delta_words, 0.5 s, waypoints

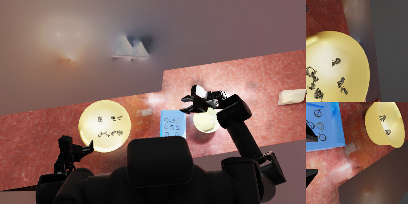R 141 1165 382, -72 68 9, 18 6 98, 46. L -335 1164 226, 18 60 78, 98 -1 -21, 107. Camera 1280, 0 95 32, 100 1 0

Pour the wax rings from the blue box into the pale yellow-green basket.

R left 26 near 8 tipnear 1 ccw 9 tipright 1 close 1
